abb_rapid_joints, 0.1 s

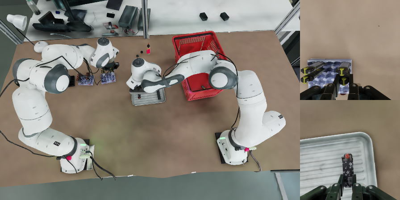R joints 24 56 42 -83 -38 126 -103, 389 84 51, -4 7 -100, 2 100 7, 19. L joints -23 28 -2 -114 13 144 -44, 578 295 75, 9 8 -99, 19 -98 -6, 20. Camera -175 15 1166, 41 -1 -91, -5 -100 -1
T_ROB_R: MoveAbsJ [24.5,56.3,41.6,-83.3,-38.0,126.4,-102.9], vmax, fine, tool0;
T_ROB_R: g_MoveTo 19.3;
T_ROB_L: MoveAbsJ [-23.4,28.2,-1.5,-114.0,12.7,144.0,-44.2], vmax, fine, tool0;
T_ROB_L: g_MoveTo 20.1;

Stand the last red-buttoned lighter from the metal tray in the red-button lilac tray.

T_ROB_R: MoveAbsJ [16.0,52.3,48.8,-85.7,-27.3,132.2,-95.9], vmax, fine, tool0;
T_ROB_R: g_MoveTo 0.0;
T_ROB_L: MoveAbsJ [-19.1,26.0,-4.5,-118.0,8.0,146.5,-38.6], vmax, fine, tool0;
T_ROB_L: g_MoveTo 0.0;
